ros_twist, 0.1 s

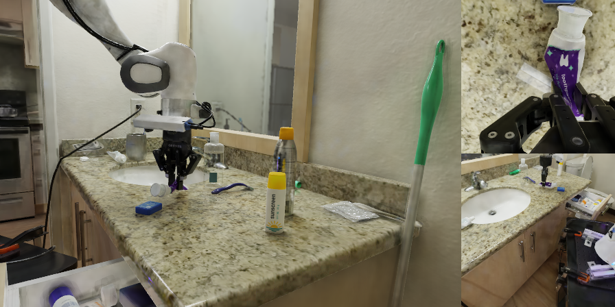R 372 -415 34, -1 3 -100, 1 100 3, 21. Camera -278 -844 235, 91 39 -15, 40 -92 3

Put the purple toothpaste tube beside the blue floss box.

twist: {linear: {x: 0.000, y: 0.002, z: -0.030}, angular: {x: 0.02, y: -0.01, z: 0.01}}
gripper: {position: 0.000}
